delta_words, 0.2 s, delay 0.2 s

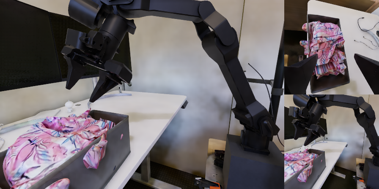R -145 63 319, -46 83 -31, -83 -28 49, 80. Camera 288, -1 23 97, 100 3 0

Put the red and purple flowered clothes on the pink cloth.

R right 17 up 20 near 3 tipaway 1 cw 3 open 5
